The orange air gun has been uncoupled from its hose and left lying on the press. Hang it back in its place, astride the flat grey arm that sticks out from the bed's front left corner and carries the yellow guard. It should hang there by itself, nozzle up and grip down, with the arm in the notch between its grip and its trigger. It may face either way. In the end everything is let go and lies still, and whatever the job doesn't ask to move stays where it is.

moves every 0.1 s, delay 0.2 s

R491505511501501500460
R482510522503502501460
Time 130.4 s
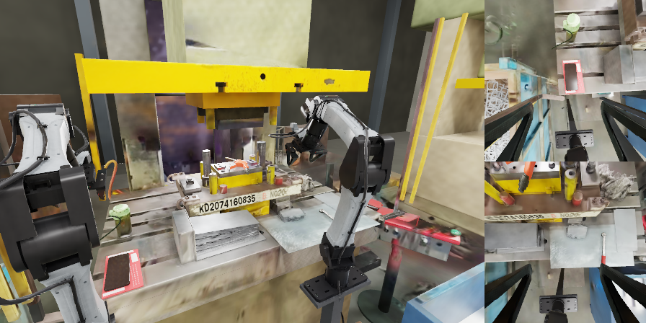C516 R555567463482587546593500538098 L393570390484589542593499538098

R475514531503504501473
R473515536504505502493
R473512539506507502500
R475511537507507502500
R474510537508508502500
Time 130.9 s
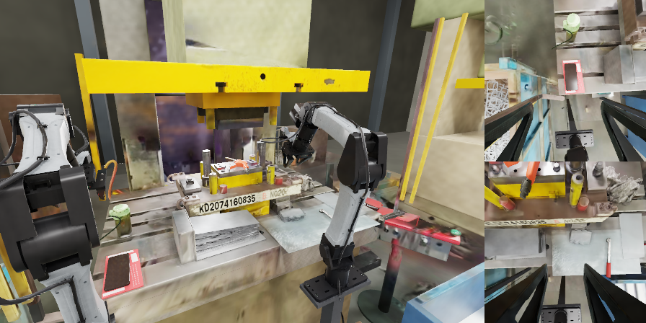C516 R547572470481587546593500538053 L393570390484589542593499538098

R474510538508508502500
R474510538508508502500
R473510538508508503500
R473510538509508503500
R472510538509508503500
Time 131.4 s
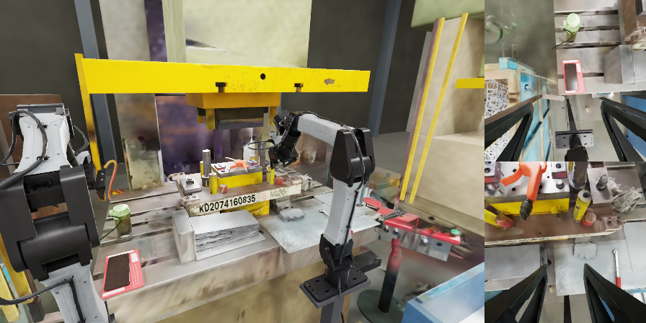C516 R535579483483583553594498533052 L393570390484589542593499538098

R471509539509508503500
R471508539509508503500
R470504540510508503500
R469495542513507504500
R469488542514507505500
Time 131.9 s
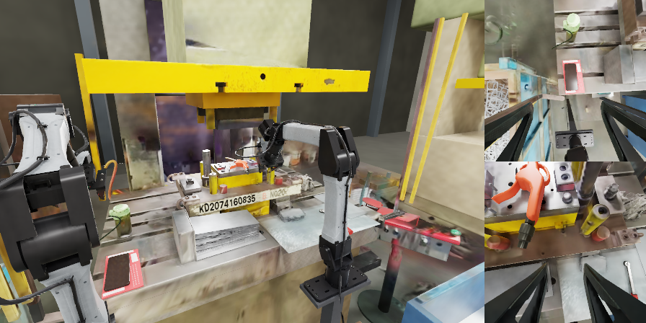C516 R524587495486580558596497527052 L393570390484589542593499538098

R472485540514507505500
R479485530511506504500
R483485526510506504500
R485485522509505504500
R484485522509504504500
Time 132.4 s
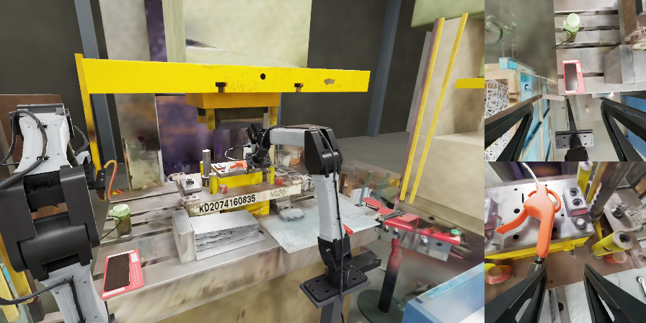C516 R514589507487574567598497522052 L393570390484589542593499538098

R484487519507503503500
R486489517506503503500
R488489515506503503500
R490491513505503503500
R489490512505502503500
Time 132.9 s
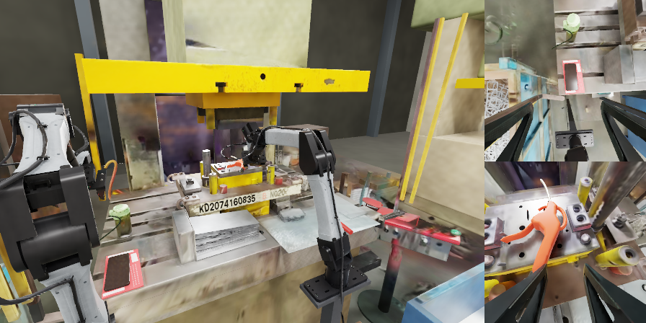C516 R510587513488569571598498519052 L393570390484589542593499538098

R488490513505502503500
R488491511505502502500
R491491509505502502500
R493492507504501502500
R494492506503501502500
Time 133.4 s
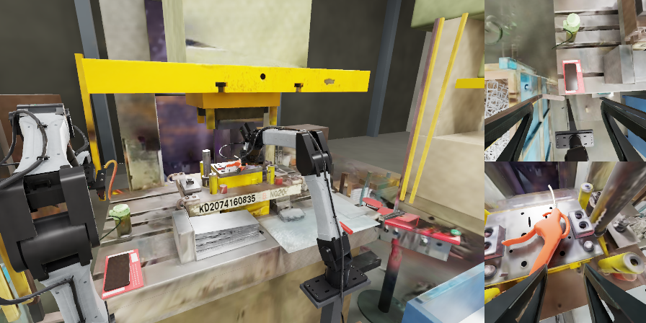C516 R508587515489567573598498517052 L393570390484589542593499538098

R495493506503501502500
R495493506503501502500
R495493505503501502500
R495493505503501502500
R495493505503501502500
R495493505503501502500
R495493505503501502500
R495493505503501502500
R496495503
R499498502
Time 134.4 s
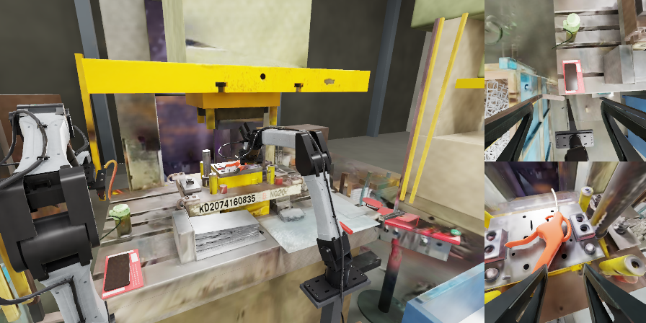C516 R506585516488566574599499517052 L393570390484589542593499538098

hold
R502500501
hold
hold
R502501500
hold
R502501500
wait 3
R495499498501505500500
R489498496502509500500
R489498496502509500500
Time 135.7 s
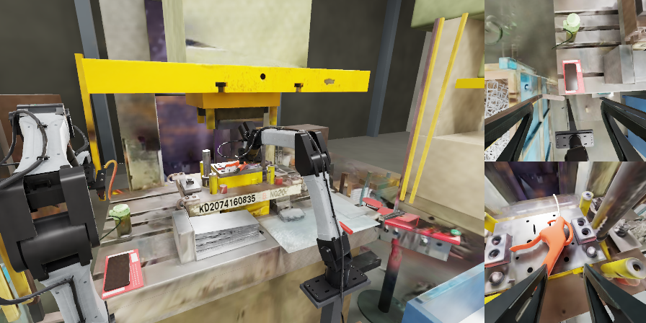C516 R506584517488564576599499516052 L393570390484589542593499538098

R489499495502511500500
R495500496502513499500
R498500498502512499500
R499503498502512499500
R500505499502513499500
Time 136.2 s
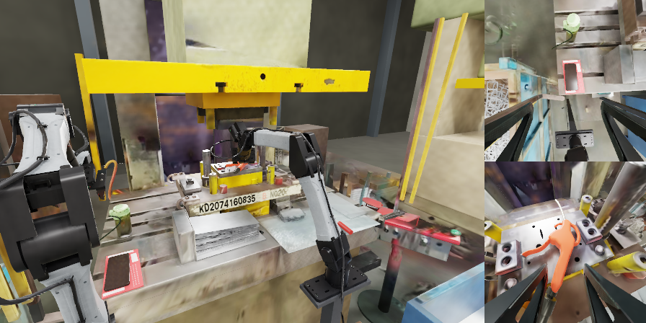C516 R499583516495560580600500506052 L393570390484589542593499538098

R502505501502512499500
R501506501502512499500
R501506501502513499500
R501505501502512499500
R503504500501509498500
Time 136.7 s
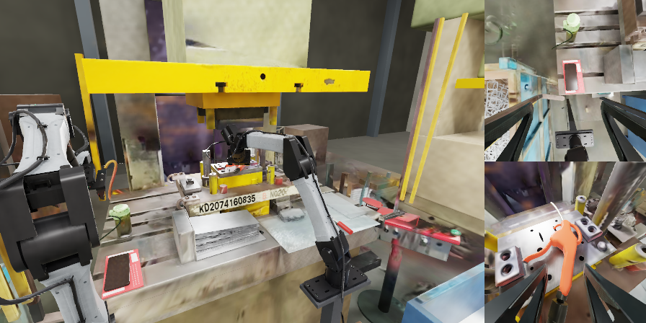C516 R497584517505557582600501493052 L393570390484589542593499538098

R506504498500506498500
R507502498499504498500
R506501498499502498500
R505501498
R504501498
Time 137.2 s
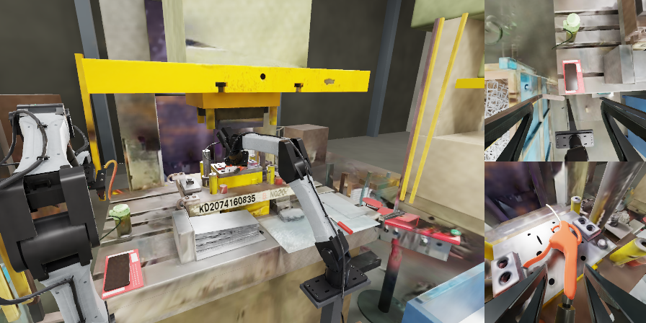C516 R496585517512555582599502485052 L393570390484589542593499538098

R504501498
R504501498
R504501498
R504501498
R504501499
R503500499
R502500500
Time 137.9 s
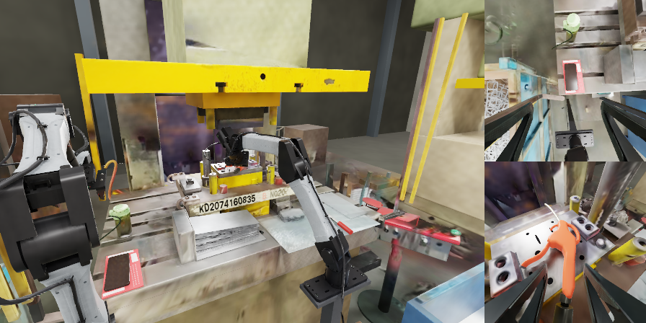C516 R497585517513556582599501484052 L393570390484589542593499538098

hold
hold
hold
hold
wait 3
R502503501500501500490
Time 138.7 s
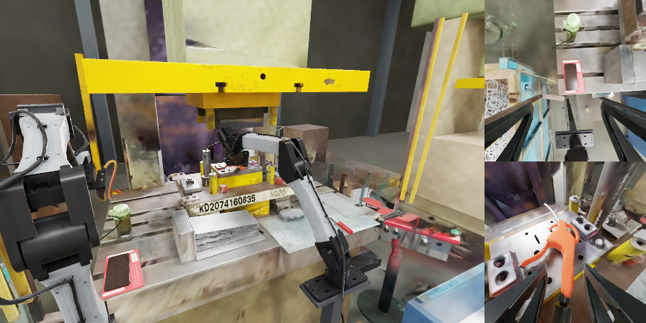C516 R497585517513556582599500484052 L393570390484589542593499538098

R502506503500501500490
R502506503500501500495
R501509503
R501511504
R501512504
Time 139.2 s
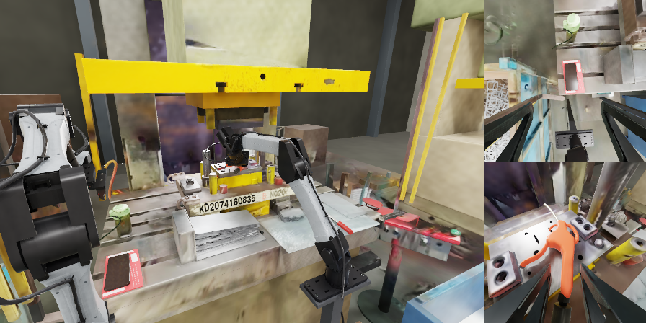C516 R497585517513556582599500484043 L393570390484589542593499538098

R502515504
R503516505
R503516504
R503515504
R502512503500501499460
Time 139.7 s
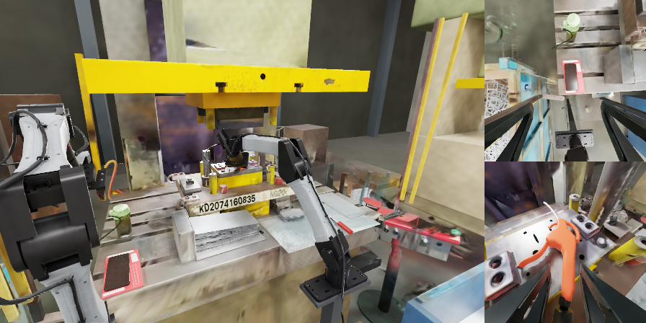C516 R497587517513556582599501483043 L393570390484589542593499538098

R502509502500500500460
R502507502500500500479
R501508501499500499480
R502508501498500499480
R502508501
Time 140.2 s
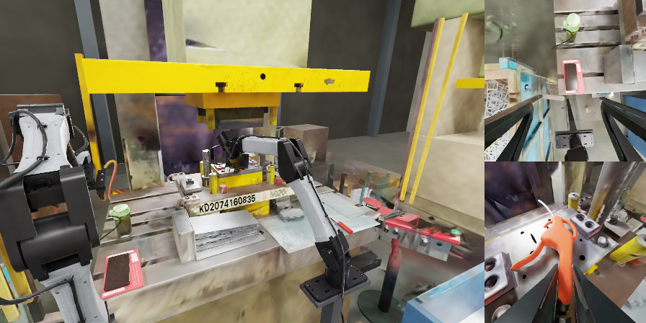C516 R497589518514555582598501482021 L393570390484589542593499538098

R502508501
R502508501
R502508501
R502508501
R501508500
R501508500
R501508500
R502508500
R502508500
R501507500
R501508500
R501508500
R501508500
R502508500
R501508500
R501507500
R501507500
R502507500
R502507501
R501508500
R501507500
R501507500
R501508500
R501507500
R501501500499499499490
R501494500
R502489499501496499490
R502484498503493499490
R502481497506490499490
R503476494508487499490
R503477495507490499490
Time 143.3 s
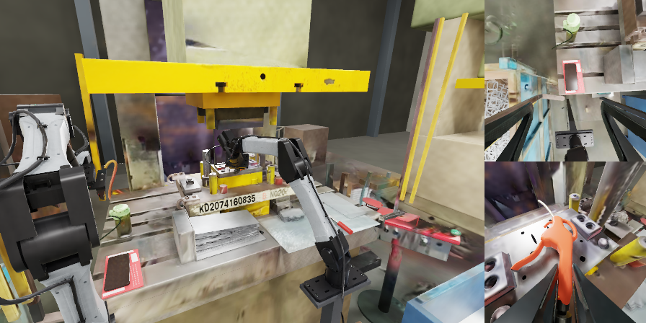C516 R497589518513554583599500485021 L393570390484589542593499538098

R500477497506493500490
R498477499505495501490
R499478498504496502490
R499478497504497503490
R499478497504497503490
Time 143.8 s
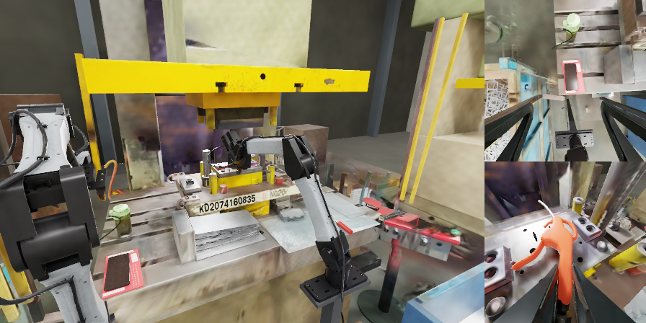C516 R498588518508552585600498492021 L393570390484589542593499538098

R499478497504497502490
R499478497504497502490
R499478497504497503490
R499478497504497503490
R499478497504497503490
R499478497504497502490
R499478496504497502490
R499478496504497502490
R499478496504498503490
R499478496504498503490
R499478496504498503490
R499478496504498503490
R499478496504498503490
R499479497504498503490
R499480497504498503490
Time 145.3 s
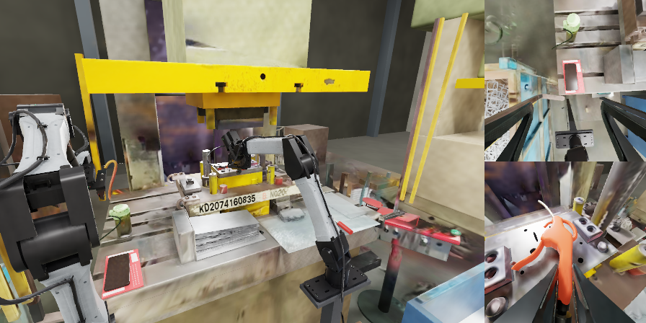C516 R498588518507552585600498493021 L393570390484589542593499538098

R499480499505499503490
R499482499505500503490
R499482500505500504490
R499481501505500504490
R499481501505500504490
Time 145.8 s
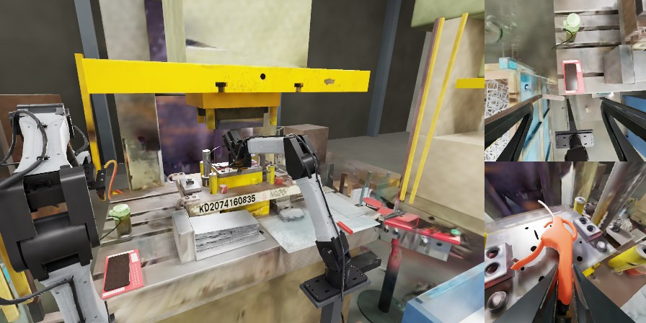C516 R498588517506553585600496495021 L393570390484589542593499538098

R498481501505500504490
R498481501505500504490
R502468493506500505490 L505498503500504502460
R505456486506499505490 L511497506500509505460
R506456487506499505490 L510497505500509504461
R510455480508497506490 L510495505500510506482
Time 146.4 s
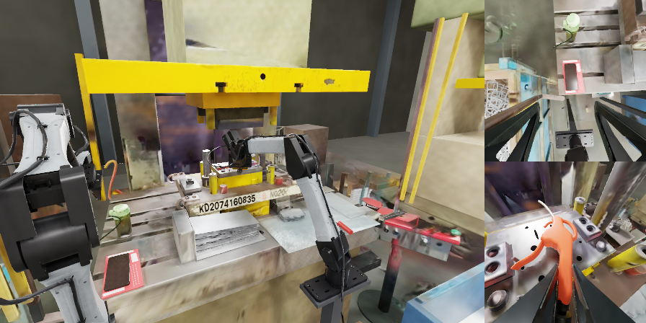C516 R499587516506553585600496496021 L394570391484589542593499536069

R512460473508494506490 L510494505501510507491
R510470475507493505490 L510494505501510507500
R507469474509491507490 L510493505502510507500
R505469472512489509490 L509493505502510507500
R506472469512487509490 L510493506502510507500
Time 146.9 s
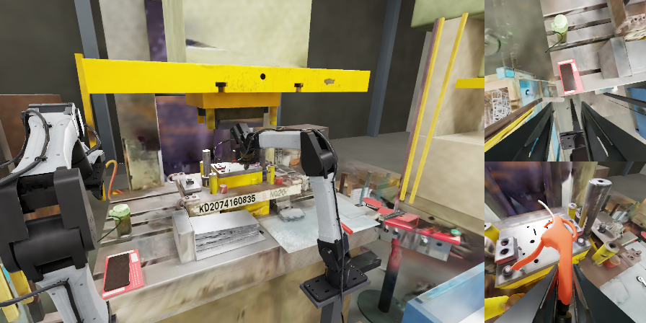C516 R506578506501551586600497500021 L399570393486589543597504524041

R506470467514486510490 L510493506501510507500
R503467468516485511490 L510493506501511507500
R502469469516485511490 L509492506502510507500
R500470468517484511490 L510491506502511508500
R498471467518482511490 L511490507503511508500
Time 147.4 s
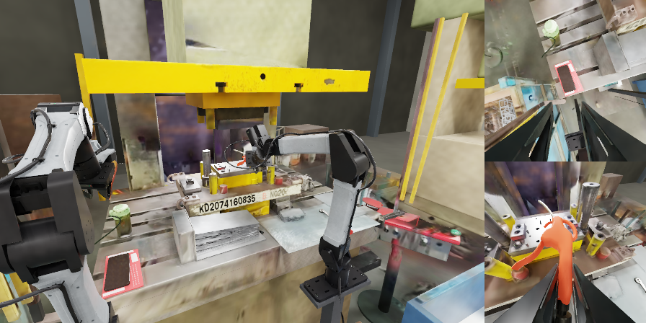C516 R514576491487546588599500515021 L403569395486589544599509512041

R496473471516483510490 L510489507503510508500
R492473469517481510490 L510488507504511508500
R489473466519479511490 L512487508504512509500
R488476475516483510490 L508487506504510508500
R482475476516481510490 L509486507504511508500
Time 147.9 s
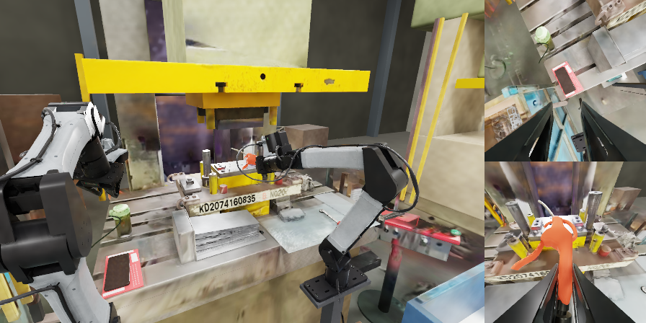C516 R519575476468535588594502534021 L408569398487588545599516498041

R476473476517479510490 L510486508504511509500
R470478472518476509490 L515486510504514509500
R466478470519474509490 L516487511504515510500
R459475473520473509490 L515488511504515510500
R456474475520473509490 L515488511504515510500
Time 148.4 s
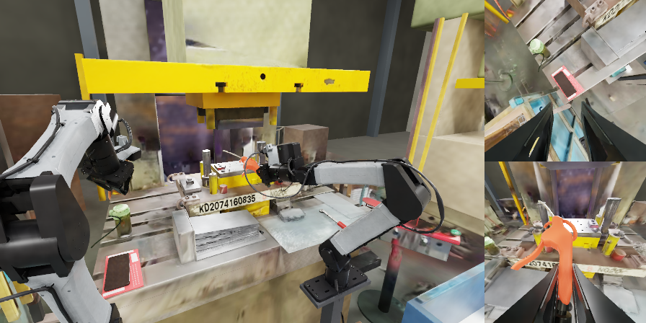C516 R516578466448524582584500554021 L414567400487587548596523483041

R453473476520472509490 L515488512504515510500
R451475476520472509490 L515488513504515510500
R450478476519472509490 L516489514504515510500
R450478475519472509490 L516490514503515510500
R450477475520471509490 L516491514503515510500
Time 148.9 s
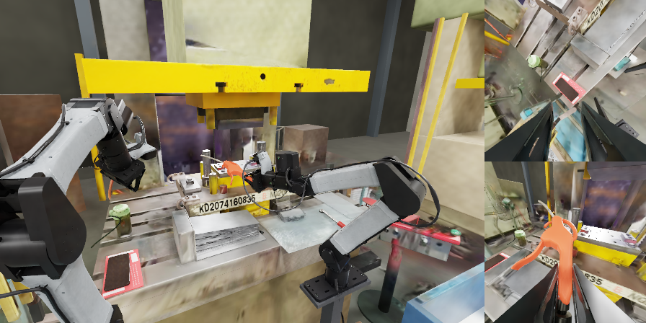C516 R501580457425514564564493577021 L421565403489585552587533464041

R451477474520471510490 L516490514503515510500
R451477473520471511490 L516490513503515510500
R451475472520471511490 L517490513504515510500
R465468478518479512490 L511492510504511507500
R465463479518479513490 L511492510503511507500
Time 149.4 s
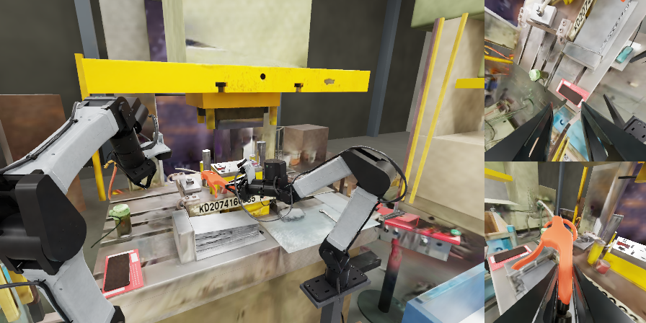C516 R486585451409510541539485591021 L428564406491584554576541449041

R462463479519478514490 L512492511503511508500
R467467483516481513490 L511492511503509506500
R469475482515481511490 L511493510503509506500
R473478481514482511490 L509492509503509506500
R471477482514482511490 L511492510504509506500
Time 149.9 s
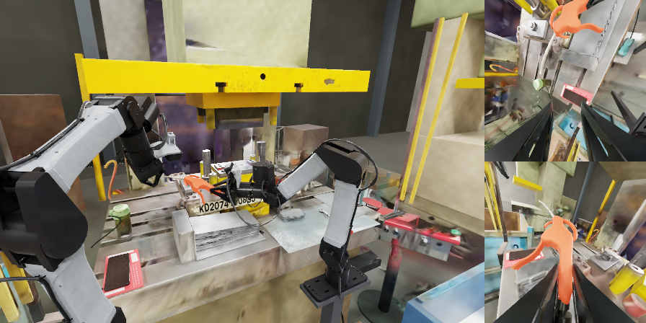C516 R472586445401503517515474595021 L434563409492583555563547439041

R477478485512486510490 L508492509504507504500
R481479486511487510490 L506493508503506504500
R483479488510489509490 L506493508503505504500
R483481489509489509490 L507493508503505503500
R485483489508490508490 L506494507503505503500
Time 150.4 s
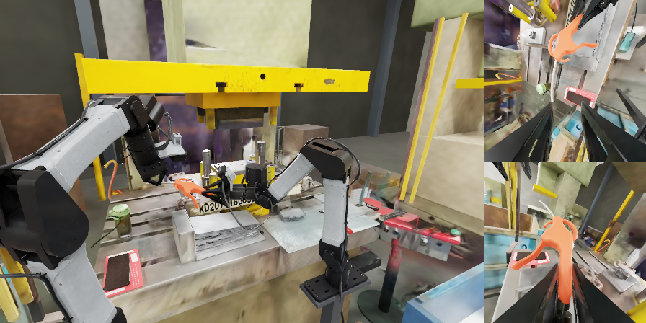C516 R464587441400499501502466594021 L437562410493582557555551434041

R486485490507491508490 L505494507503504503500
R486485491507491507490 L505493507503504502500
R486486491507492507490 L506493507503504502500
R487486491507492507490 L505493507503504502500
R490486492506494507490 L505494506503503502500
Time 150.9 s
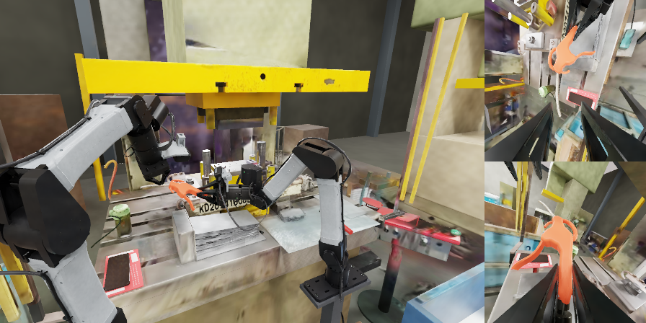C516 R460587439400497493494462592021 L439562411493582557550552431041

R492486494505495506490 L503494506503502501500
R494485496504496506490 L502494506503501501500
R494485497504497506490 L502494506
R494486497503497506490 L502494506
R494486497503497506490 L502494505
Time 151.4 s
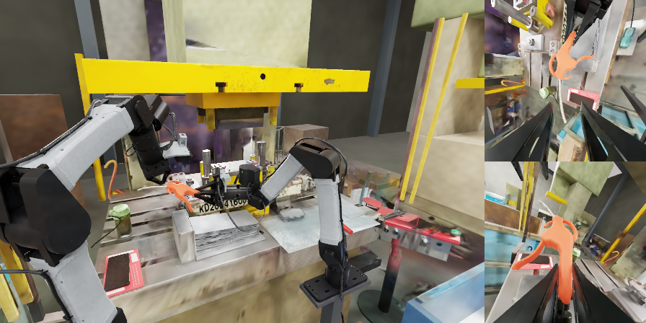C516 R459587438401496489491460591021 L440562411494582557548553430041

R494486497503497506490 L502494505
R494487497503497506490 L502494505
R494487497503497505490 L502494505
R494487498503497505490 L502494505
R494487498503497505490 L502495505
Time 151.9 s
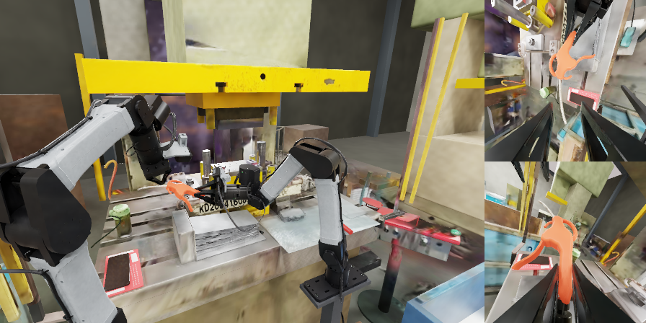C516 R459586438401495488491460591021 L440562412493582557548553430041

R494487498503498505490 L501497503
R495488498502498505490 L500499502
R495489498502498505490
R495489497502497505490
R495489497502497505490
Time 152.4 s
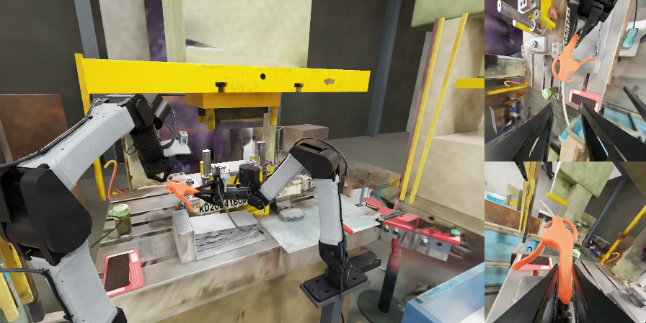C516 R459586438401495488491459591021 L440561413494580559547555431041

R495489497502497505490
R495489497502497505490
R495489498502498505490
R495490498502498504490
R496489498502498504490
R496490498501498504490
R496491498501498503490
R496491498501498503490
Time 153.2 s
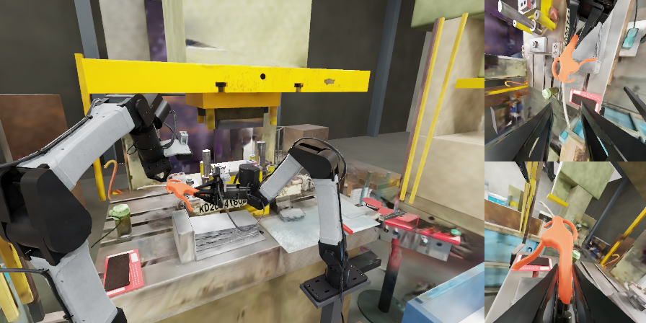C516 R458586437401494487491458590021 L440560413494580559547555431041

R496491498501498503490
R496492498501499503490 L496511508502500500500
R496492498501499503490 L493520515503499501500
R496492498501499503490 L493522514
R496492499501499503490 L492516514504499500500
R497492499501499503490 L492509513507499500500
R497493499501499503490 L492509511506499499500
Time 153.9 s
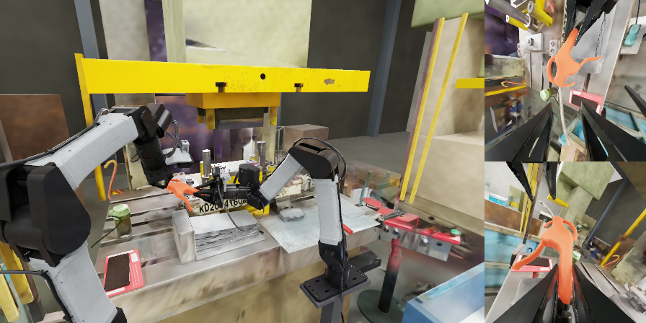C516 R458585437401494486490458590021 L439568416492581559546555430041

R497494499 L494508509506500499500
R497495499 L496502506505500499500
R497495500 L496501504504500499500
R498495500 L496501503503500499500
R498495500 L495504502
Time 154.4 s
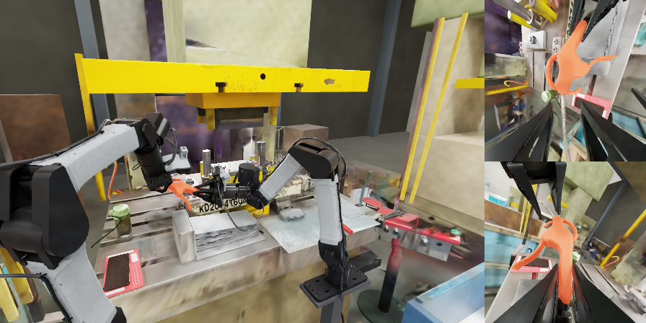C516 R458585437401493486490457590021 L436572421491578562546558433041

R498494499 L495507501
R498495499 L495507501
R498495500 L496506500
R498495500 L498503499501501498460
R498495500 L500502498501501498460
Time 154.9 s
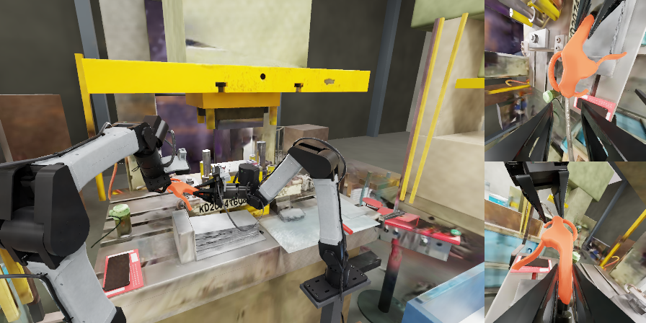C516 R458585437401493486491457590021 L434574423489577563547560435041

R498495499 L501501497501501498483
R498496499 L500501496501501499495
R498496499 L500501496501501499495
R498495499 L500500496501501499495
R498495499 L501500496
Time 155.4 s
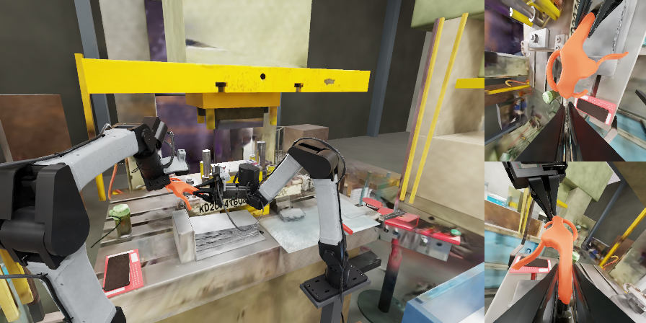C516 R458585437401492487491457590021 L434575423490577563547560435006

R498495499 L501500496
R498495499 L501500496
R498495499 L501500496
R498495499 L501500496
R499495499 L501500496
R500495499 L502500496
R500496499 L502501497
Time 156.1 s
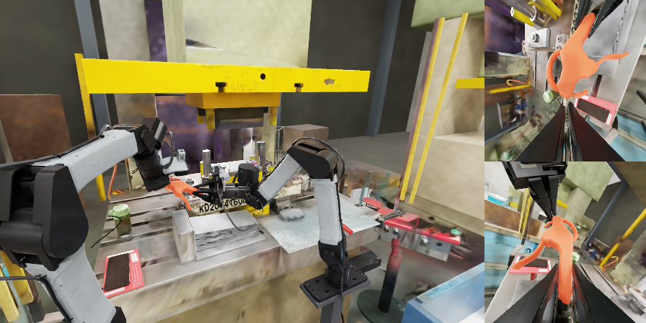C516 R457584437401492486491457590021 L434575423489576564547561436006

R500496500 L502501498
R500496500 L502501498
R501497501 L503501498
R501497500 L503501498
R501497500 L503501498
R501497500 L503501498
R501497500 L503501498
R501497501 L503501498
R501497500 L502501499
R501497500 L502501499
R501497500 L502501499
R501497501 L502501499
R501497501 L502501498
R501497500 L502501499
R501497501 L502501499
R501497501 L503501499
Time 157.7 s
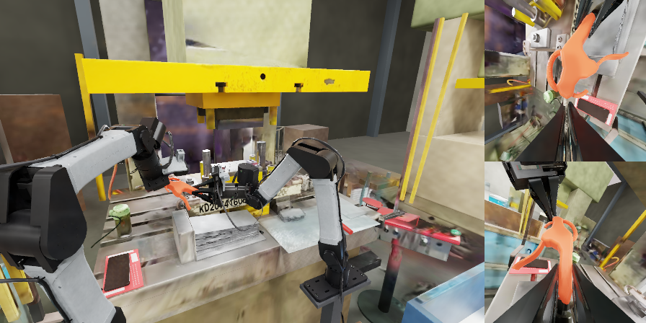C516 R457584437401492486491457590021 L433574423490576564547561436006

R501497501 L502501499
R501497501500500501534 L502501499
R501497501500500501534 L503501498
R500498500500500500527 L502501499
R500509500498500496500 L499497503
R500512502497501496500 L498496503502498500495
R500512502497502496500 L498496503502498500495
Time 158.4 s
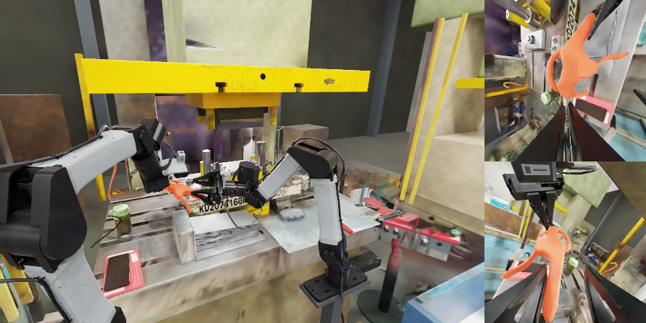C516 R457580436402487484491454589053 L434576422492578562546558433006

R500512502497502495500 L498496503502498500495
R511510502498502495500 L498496503502497500495
R523507502498503495500 L498496503502497500495
R534505502496505495500 L498496503502497500495
R542505505494507495500 L497495504503497500495
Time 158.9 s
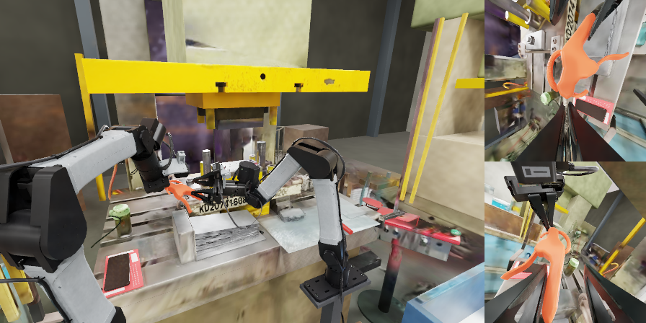C516 R458580436402487483491455589053 L435576421493578562545558432006

R543511508491511493500 L497493506504497500495
R543517511488514492500 L497493507504497500495
R540522513486516491500 L497493507504497500495
R535524516485517490500 L497493507504497500495
R529527516485516490500 L497493507504497500495
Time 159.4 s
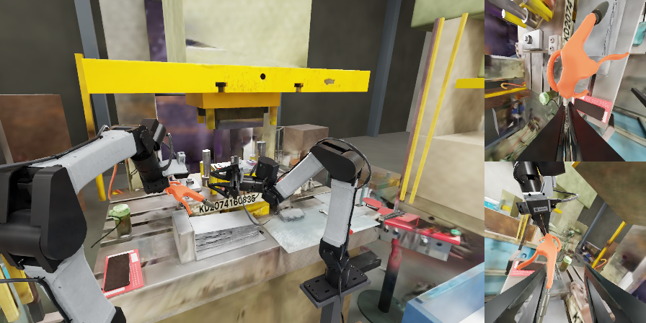C516 R474573437402484493501456590053 L435576421493579561545557431006

R519530514487512490500 L497493507504497500495
R516532513487511490500 L497493507504497500495
R514533512488510490500 L497493506504497500495
R515532511488510490500 L497493506504497500495
R514529510489509491500 L498495505503498500495
